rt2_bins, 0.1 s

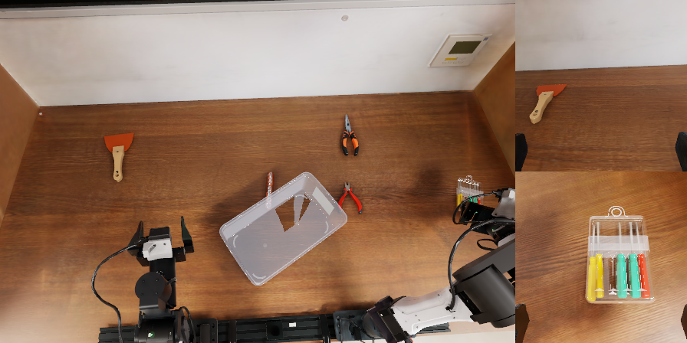R 272 -593 93, 71 -23 -67, -32 -95 -1, 94. L 246 268 180, 99 11 -10, 10 -99 -8, 94. Camera -1 55 940, 45 -3 -89, -5 -100 1

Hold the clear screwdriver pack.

0 128 127 123 128 128 128 0 128 128 128 128 128 128 0
